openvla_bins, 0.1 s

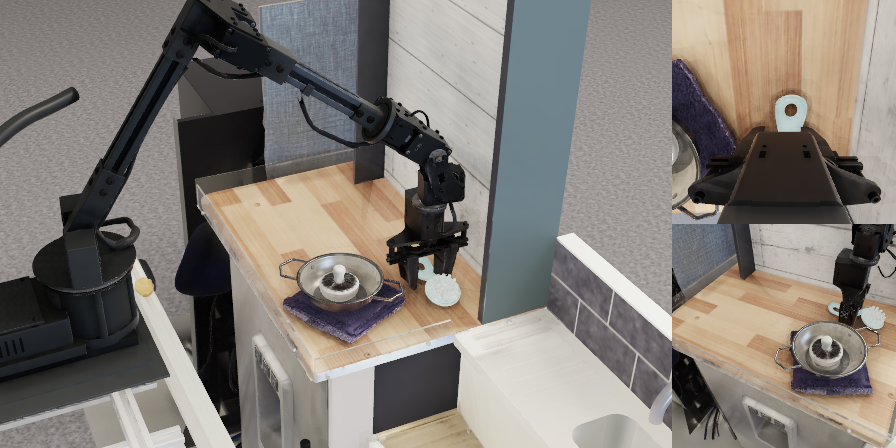R 106 55 1208, 1 84 54, 92 -22 33, 35. Camera 716, 0 -84 -54

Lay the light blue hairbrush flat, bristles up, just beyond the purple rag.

126 118 121 128 128 128 167
